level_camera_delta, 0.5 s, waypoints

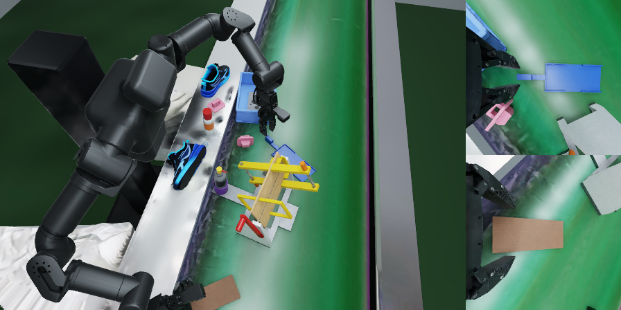R -134 1209 74, 39 91 16, 39 0 -92, 108. L 170 1156 838, 11 99 -13, -75 0 -66, 41. Camera 1197, -1 86 52, 100 1 0

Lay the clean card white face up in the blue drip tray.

R505513501500500500492 L500500499500500500501
